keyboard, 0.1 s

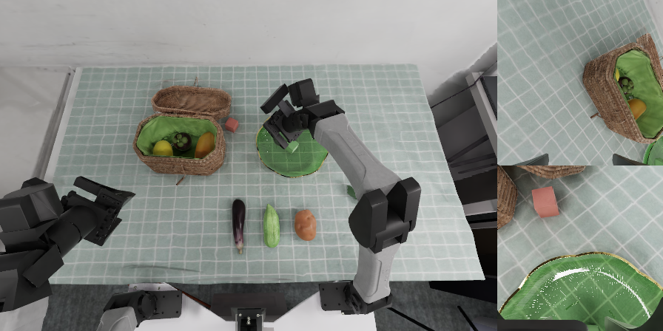R 114 690 341, -39 86 33, 64 0 77, 62. L -294 545 83, -8 82 57, 52 -45 73, 74. Camera 755, 0 94 33, 100 0 0

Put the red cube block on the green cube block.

R> a12 f2 w7 i2 q2 j3 z2
